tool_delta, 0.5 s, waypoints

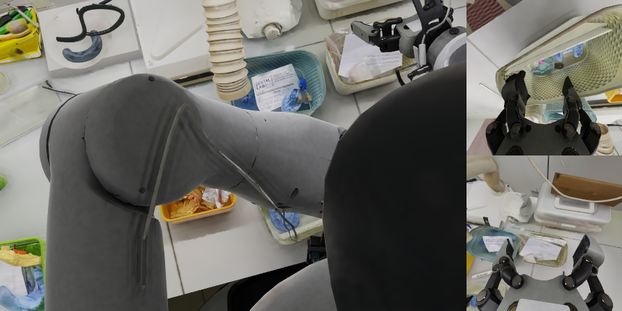R 243 754 402, -34 58 74, 90 -1 43, 121. L 139 878 130, 4 100 6, -100 3 7, 66. Camera 946, 0 98 21, 100 0 0

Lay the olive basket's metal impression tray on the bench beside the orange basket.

L505502545500500500497
